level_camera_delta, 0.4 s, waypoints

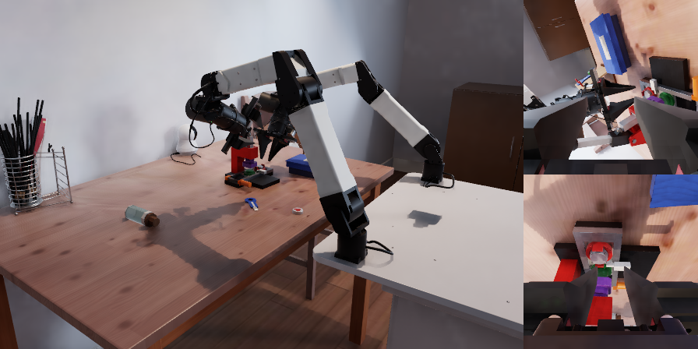R 17 433 1422, -34 87 -35, 76 3 -65, 31. L -12 309 1227, 56 49 67, -52 84 -18, 44. Camera 502, 0 33 94, 100 -1 0

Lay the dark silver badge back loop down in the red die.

R528477476520482510494 L459467501502481515501
